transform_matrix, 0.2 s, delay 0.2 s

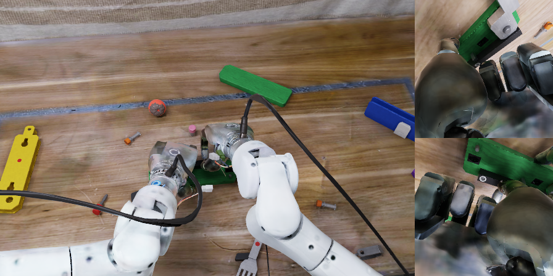R 555 -29 41, 10 33 -94, -96 28 0, 0, tips -2 -155 236, -5 -159 236, 5 -144 145, 30 -140 147, 46 -147 132. L 533 8 21, 24 -1 -97, 97 -5 24, 48, tips -50 137 236, -49 196 234, -22 150 141, 1 149 140, 15 160 128. Camera 29 42 881, 57 -9 -82, -15 -99 0
right matrix: -0.264 -0.959 0.102 0.555 -0.900 0.283 0.331 -0.029 -0.346 -0.004 -0.938 0.041; gripper: 0.000; thumb: -0.002 -0.155 0.236; index: -0.005 -0.159 0.236; middle: 0.005 -0.144 0.145; ring: 0.030 -0.140 0.147; little: 0.046 -0.147 0.132
left matrix: 0.048 0.970 0.236 0.533 0.999 -0.048 -0.006 0.008 0.005 0.237 -0.972 0.021; gripper: 0.048; thumb: -0.050 0.137 0.236; index: -0.049 0.196 0.234; middle: -0.022 0.150 0.141; ring: 0.001 0.149 0.140; little: 0.015 0.160 0.128

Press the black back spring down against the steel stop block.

right matrix: -0.264 -0.960 0.098 0.552 -0.899 0.281 0.335 -0.027 -0.349 0.000 -0.937 0.032
left gripper: 0.000; thumb: -0.050 0.136 0.236
